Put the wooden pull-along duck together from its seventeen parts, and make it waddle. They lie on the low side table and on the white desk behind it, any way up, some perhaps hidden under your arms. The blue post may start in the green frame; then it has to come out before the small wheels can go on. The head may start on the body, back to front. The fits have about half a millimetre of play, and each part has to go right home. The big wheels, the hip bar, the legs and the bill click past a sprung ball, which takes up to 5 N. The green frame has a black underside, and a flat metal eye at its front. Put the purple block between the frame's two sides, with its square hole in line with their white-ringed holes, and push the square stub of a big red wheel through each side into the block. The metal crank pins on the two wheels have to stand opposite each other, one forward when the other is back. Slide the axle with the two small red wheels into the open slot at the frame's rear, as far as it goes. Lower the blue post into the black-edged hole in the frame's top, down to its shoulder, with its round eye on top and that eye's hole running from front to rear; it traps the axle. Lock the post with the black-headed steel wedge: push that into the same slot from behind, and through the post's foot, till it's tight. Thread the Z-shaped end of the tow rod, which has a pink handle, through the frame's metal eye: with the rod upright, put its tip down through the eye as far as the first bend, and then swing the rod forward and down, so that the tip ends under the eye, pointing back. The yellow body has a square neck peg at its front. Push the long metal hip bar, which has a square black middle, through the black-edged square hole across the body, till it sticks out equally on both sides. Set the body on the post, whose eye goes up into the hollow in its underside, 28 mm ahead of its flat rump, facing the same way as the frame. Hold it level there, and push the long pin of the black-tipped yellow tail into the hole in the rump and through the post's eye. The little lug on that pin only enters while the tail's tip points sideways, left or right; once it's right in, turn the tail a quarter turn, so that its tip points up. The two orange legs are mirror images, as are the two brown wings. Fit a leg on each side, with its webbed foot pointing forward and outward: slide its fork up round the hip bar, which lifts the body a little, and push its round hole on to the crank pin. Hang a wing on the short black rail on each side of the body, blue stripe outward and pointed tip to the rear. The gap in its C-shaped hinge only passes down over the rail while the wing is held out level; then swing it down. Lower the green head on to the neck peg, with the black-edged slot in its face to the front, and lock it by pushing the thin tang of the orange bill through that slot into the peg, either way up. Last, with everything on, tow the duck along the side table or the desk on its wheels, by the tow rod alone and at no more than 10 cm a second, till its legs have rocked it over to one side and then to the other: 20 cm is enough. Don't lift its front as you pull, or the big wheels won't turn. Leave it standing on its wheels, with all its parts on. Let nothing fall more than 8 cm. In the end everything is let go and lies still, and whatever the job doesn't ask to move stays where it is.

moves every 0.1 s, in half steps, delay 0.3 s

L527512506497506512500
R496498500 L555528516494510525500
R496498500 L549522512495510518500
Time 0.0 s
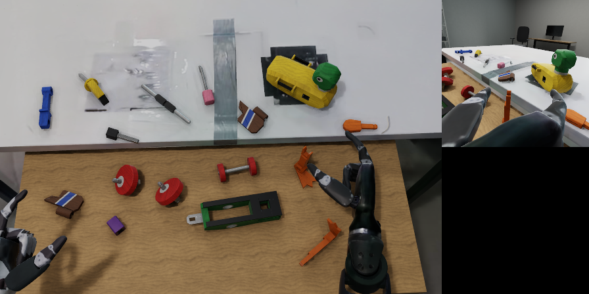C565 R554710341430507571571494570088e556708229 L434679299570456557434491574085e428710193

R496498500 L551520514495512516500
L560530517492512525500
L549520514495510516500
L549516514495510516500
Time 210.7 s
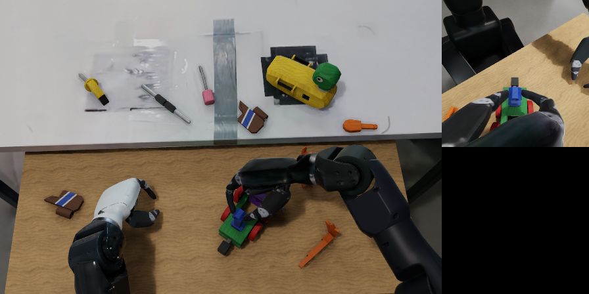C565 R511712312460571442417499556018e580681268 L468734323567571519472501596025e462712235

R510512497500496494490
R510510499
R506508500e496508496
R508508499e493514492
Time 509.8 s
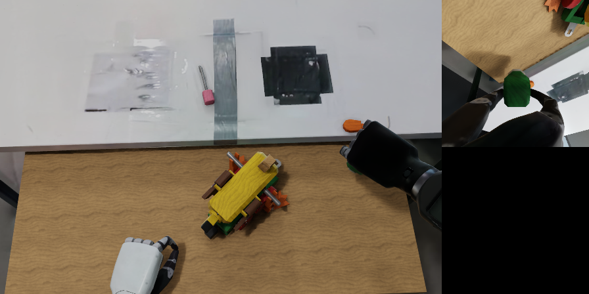C565 R565695332516590541417489555037e616622262 L481727299573551546496436577000e432712198

R420472498503508512490
R421482490497506514490
R423484488497506514490
R425478488497504514490e469592512
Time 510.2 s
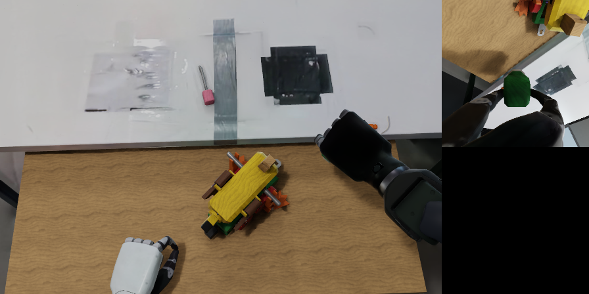C565 R552688334515589544422483561037e614629265 L481727299573551546496436577000e432712198

R431482483495502514490
R441486485495502512490
R461492489496500506490e474550506
R467492492498500506490
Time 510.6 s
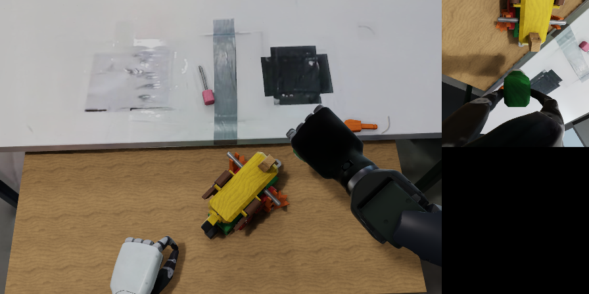C565 R539683332511590542427479565037e609644267 L481727299573551546496436577000e432712198

R471498492498500506490
R471496492e474540504
R475494494498500504490e474546502
R477500492496500504490
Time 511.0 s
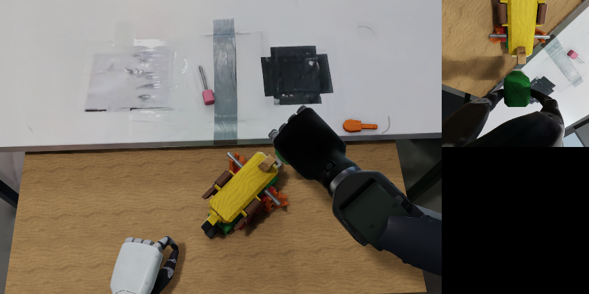C565 R532681331507591540428477566037e605653269 L481727299573551546496436577000e432712198

R486508495
R494512500
R498516502e483550483
R498520502e478560480
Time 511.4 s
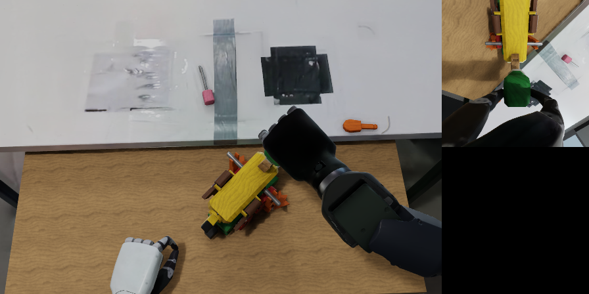C565 R528681330505592539429476566037e601659270 L481727299573551546496436577000e432712198

R496520498
R500514498
R504506500
R504502500
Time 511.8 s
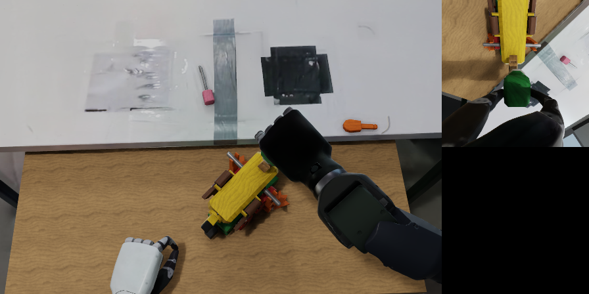C565 R527682330505592540429475566037e598664269 L481727299573551546496436577000e432712198

hold
hold
hold
hold
hold
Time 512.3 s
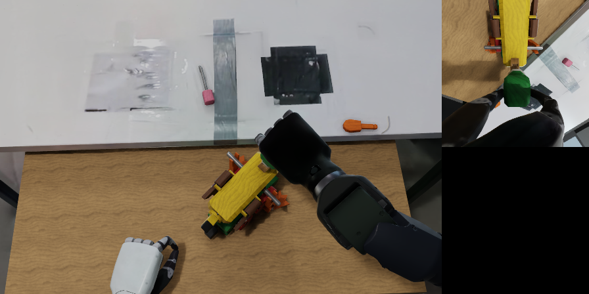C565 R527683330504592539429476566037e598666268 L481727299573551546496436577000e432712198

R502504502498500502490
R504508504
R504512506496500502490e491530485
R502514504e485538483
R500516502494500504490
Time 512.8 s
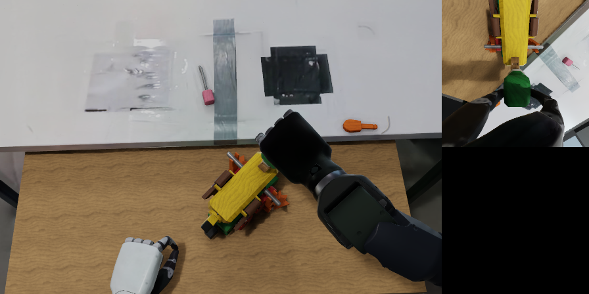C565 R527684330505592539429476566037e598667268 L481727299573551546496436577000e432712198

R502518502494498504490
R502510502
Re493514492
Re492514495
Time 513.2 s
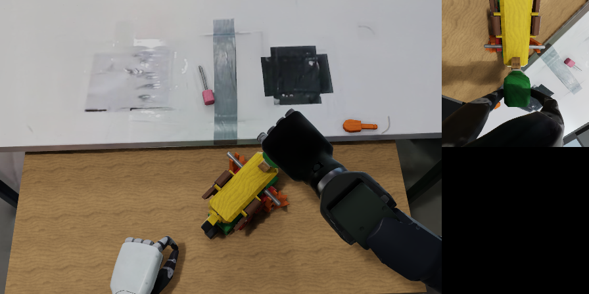C565 R528686331504593537429477566037e596671266 L481727299573551546496436577000e432712198

hold
hold
hold
hold
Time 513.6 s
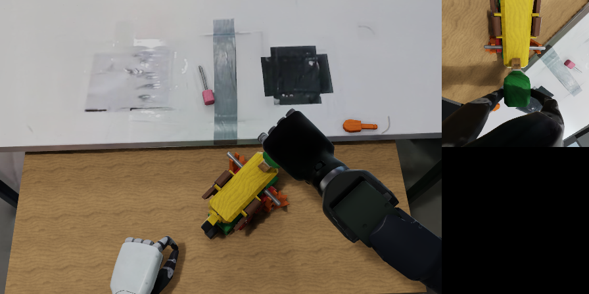C565 R528686331502593536429476566037e596672265 L481727299573551546496436577000e432712198

R498506500
R496510500
R494514498
R494512498e485522491
R494514498e483524491
R494518498
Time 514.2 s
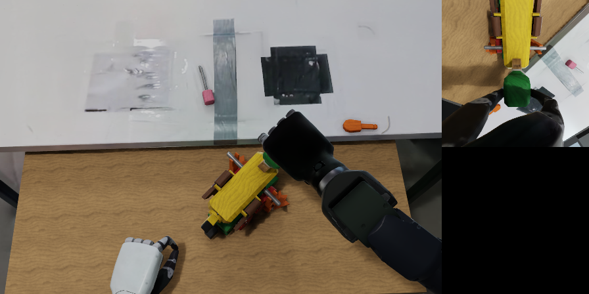C565 R528687331502593536429476566037e595673265 L481727299573551546496436577000e432712198

R496518496
R498518496
R496516494
R495516492
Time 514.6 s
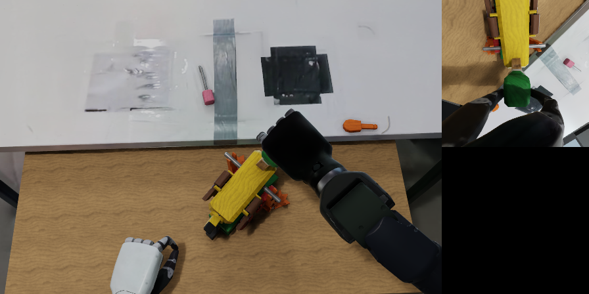C565 R528687332502592538429474566037e593676264 L481727299573551546496436577000e432712198

R495516492
R495516492
R497516492
R497516492
R497516492
R495516492
R495516492
R497516492
R497516492
R498508496496494498490
R500502498496490496490
R504498502498486496490
R507484508502488496490
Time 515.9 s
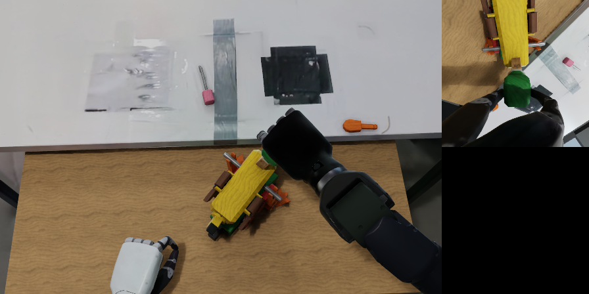C565 R528687333502592539429474566037e593676264 L481727299573551546496436577000e432712198

R502482506504494498490
R494482502
R492486501
R494486500
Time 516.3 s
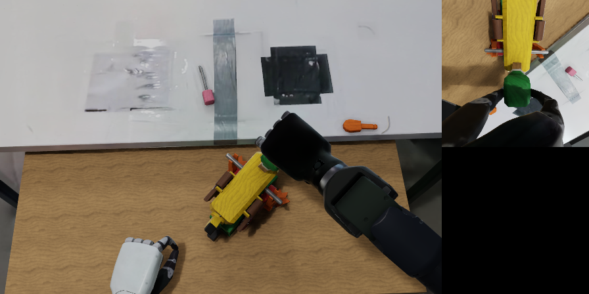C565 R527689332501594534424478561037e595674264 L481727299573551546496436577000e432712198

R496486504
R496486504
R498488504
R498488504
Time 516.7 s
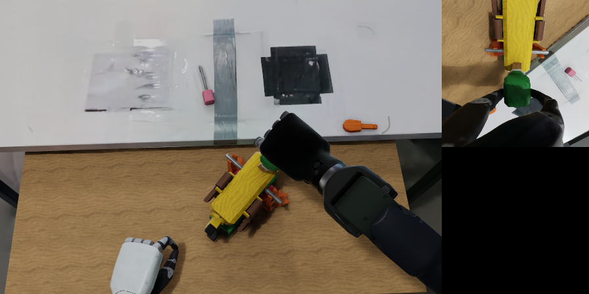C565 R527689331501594535423479560037e595674264 L481727299573551546496436577000e432712198

R498488502
R500490502
hold
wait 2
R504498498502502500490
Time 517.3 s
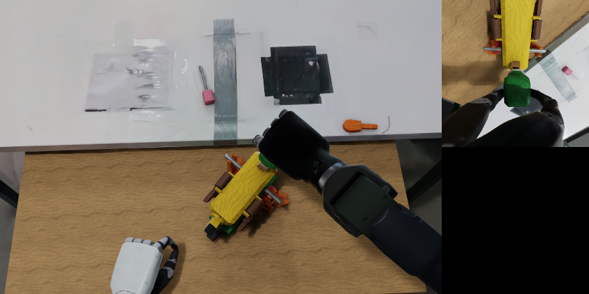C565 R526688332501593536423477560037e595673265 L481727299573551546496436577000e432712198

R508494495504506502490
R506496496
R502502496
R502506498
R502504498
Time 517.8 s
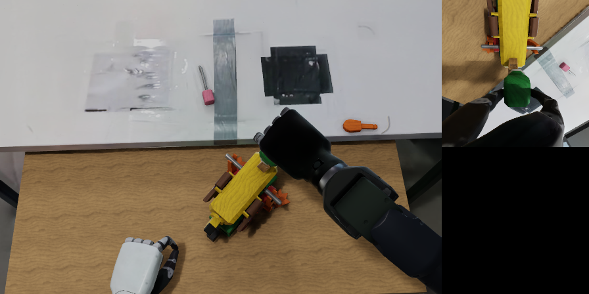C565 R527686332501592539424475560037e595674265 L481727299573551546496436577000e432712198

R502504498
R502504498
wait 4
R500508500
R498512498496500500490
R498514498
R498514502
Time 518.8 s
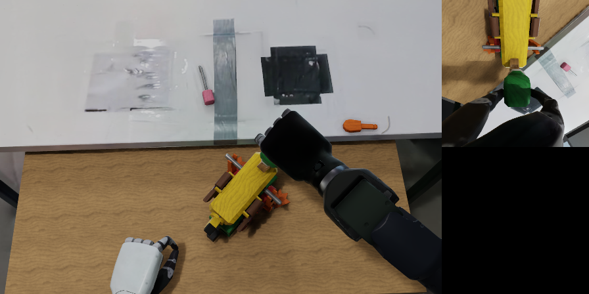C565 R527686331501592539425475561037e595674264 L481727299573551546496436577000e432712198

R496516502
R496512500
R498512498
R498510498
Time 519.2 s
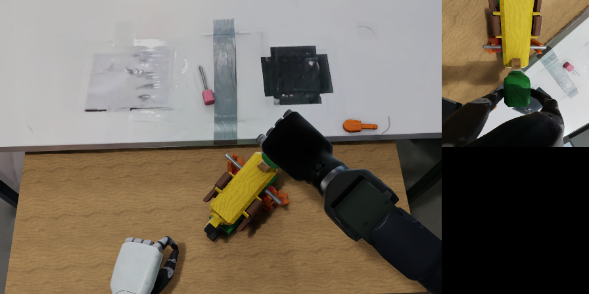C565 R528687332501593538425476562037e595674264 L481727299573551546496436577000e432712198

R498510498
R498512498
R498512498
R498510496
R498508496
R500508496
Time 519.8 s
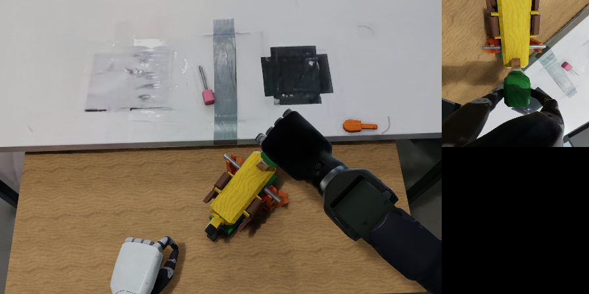C565 R527687332500592539425475562037e595675264 L481727299573551546496436577000e432712198

R500508498
R500508498
R500508496
R500508496
R500508496
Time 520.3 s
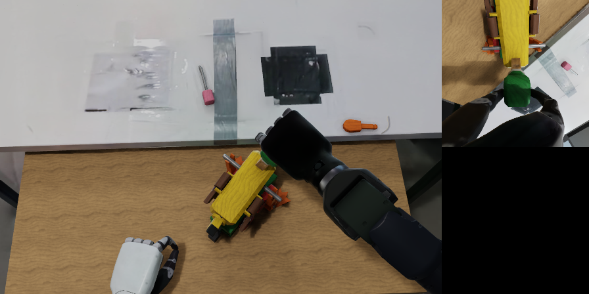C565 R527687333500592539426474562037e595675264 L481727299573551546496436577000e432712198

R500508496
R500508496
R500506496
R500500498500496496490
R502494500504492494490
R504492504504492494490
R504490506502494496490
R504492506
R502492504
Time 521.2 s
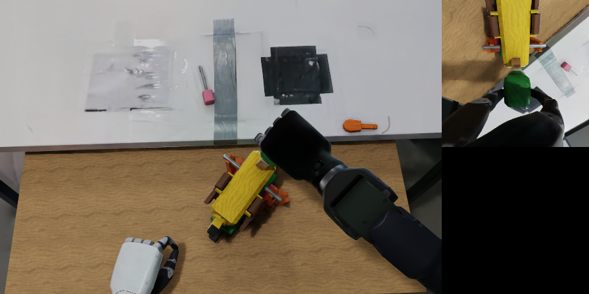C565 R527687333501592540423475559037e595674264 L481727299573551546496436577000e432712198

R502492504
R502492504
R502492504
R502492502
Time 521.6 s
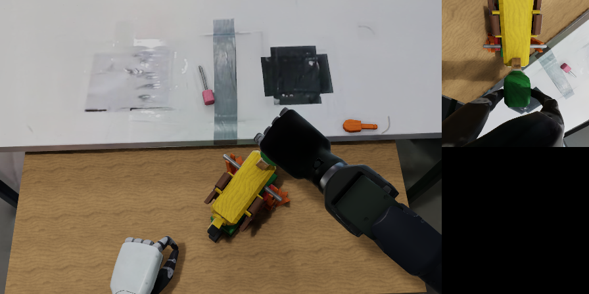C565 R527687333502592539422477558037e595673265 L481727299573551546496436577000e432712198

R502494502
R502494502
R500494502
R500496502
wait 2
R502496500498500502490
R502496500496498504490
hold
R502496502
R500496502
R500496502
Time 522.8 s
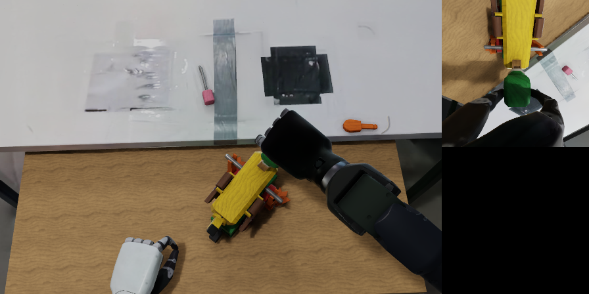C565 R527688332501593537421478557037e596673264 L481727299573551546496436577000e432712198

hold
hold
hold
hold
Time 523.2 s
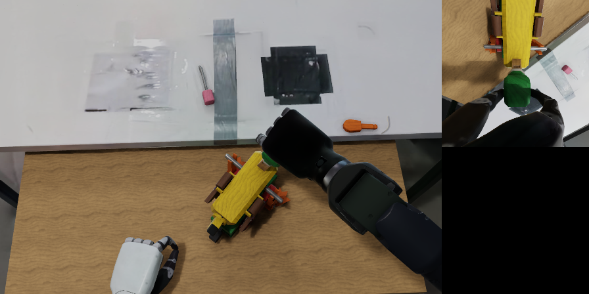C565 R528688332500593537421477557037e596672264 L481727299573551546496436577000e432712198

R498506500
R496512498500502500490
R496514498
R496516498
R494518498
R496518496
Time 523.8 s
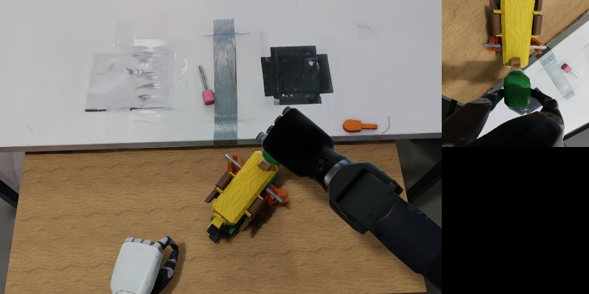C565 R528687333501592538422477558037e596673264 L481727299573551546496436577000e432712198

R498518494
R498518494
R498518494
R498518494
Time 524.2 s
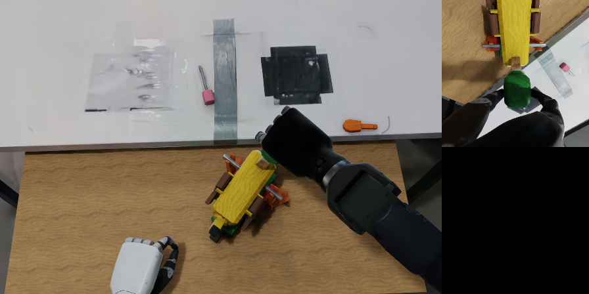C565 R527687334500592540422475557037e596673264 L481727299573551546496436577000e432712198

R498514494
R498514494
R498516494
R498514494
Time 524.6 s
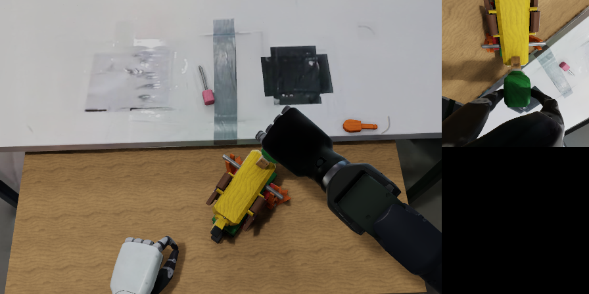C565 R528687334500591540422475557037e596673264 L481727299573551546496436577000e432712198

R498514494
R498514494
R498514494
R498514494
R498514494
R498514494
R500504498496496498490
R502496502498492498490
R502494500500490498490
R502492500500490498490
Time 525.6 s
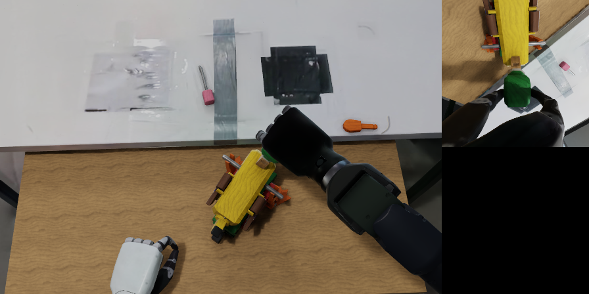C565 R528687334500592540422475558037e596673264 L481727299573551546496436577000e432712198

R498494494500494498490
R495496490
R493496490
R495496492e504492504
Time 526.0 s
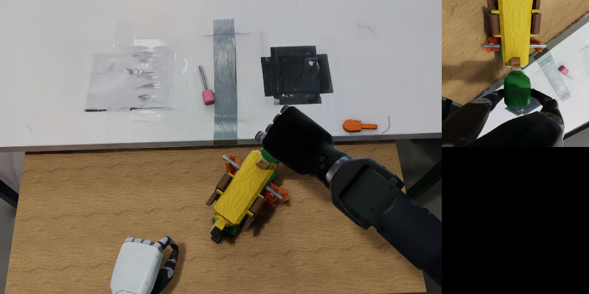C565 R527687334498592539419476554037e597672265 L481727299573551546496436577000e432712198

R500492500e506490504
R500492500
R498490500
R498490500
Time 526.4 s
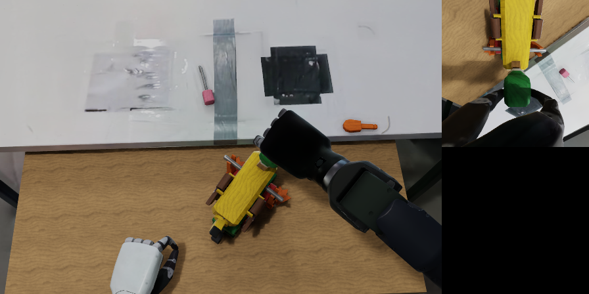C565 R527689332499593537419477554037e597672264 L481727299573551546496436577000e432712198

R498492502
R500494502
R500496502
hold
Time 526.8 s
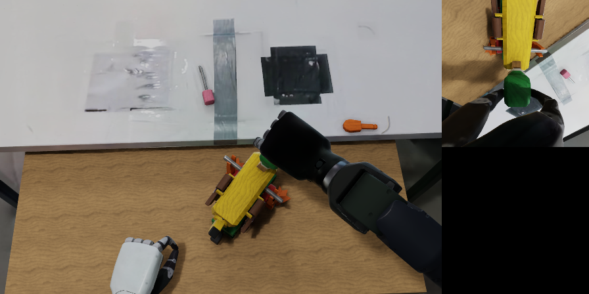C565 R527689332499593538419477554037e597671264 L481727299573551546496436577000e432712198

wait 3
R506494500500504504490
R512490497502508506490
R510496495500506504490
R506504496
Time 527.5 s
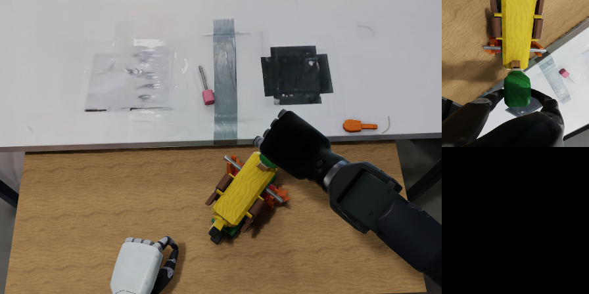C565 R527688332499592538419477554037e597671264 L481727299573551546496436577000e432712198

R504504500
hold
hold
hold
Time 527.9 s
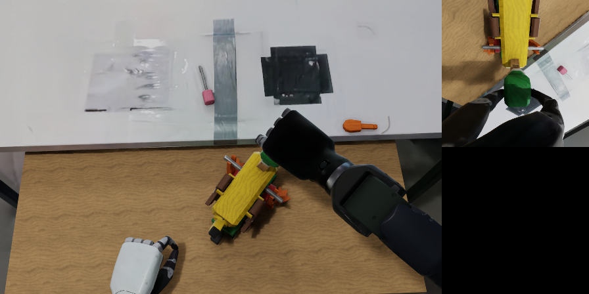C565 R527686332497592539421474555037e598671264 L481727299573551546496436577000e432712198

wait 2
R498506496
R494510494
R494510496
R492510497
R494510500
R494512500
R494514500
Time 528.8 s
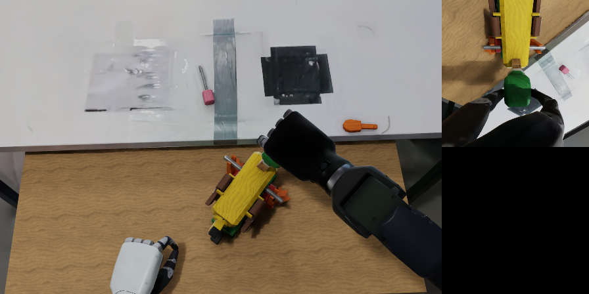C565 R528687332498592539421474556037e598672263 L481727299573551546496436577000e432712198

R494510498
R494506498
R494502498
R494502498
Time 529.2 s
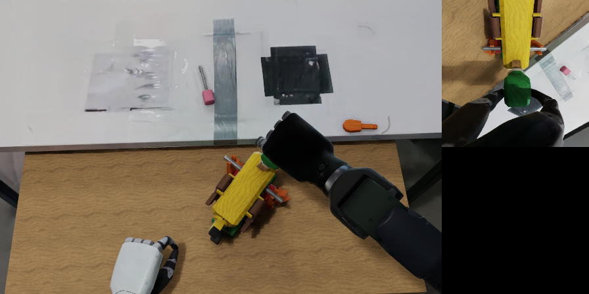C565 R527689332498592539421475556037e597673263 L481727299573551546496436577000e432712198

R496502498
R496502498
R496502500
R496500500
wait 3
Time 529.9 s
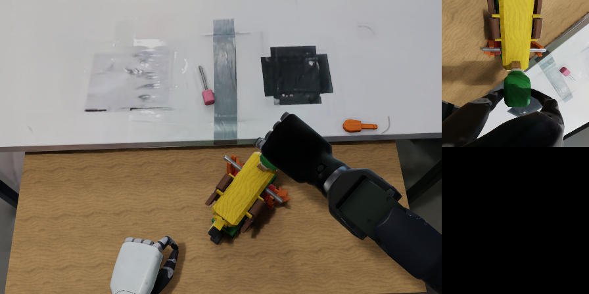C565 R527689332498592539421474556037e597673263 L481727299573551546496436577000e432712198

R498510500500500498490
R496520502
R494526504
R496528502
R498520500
R498522498
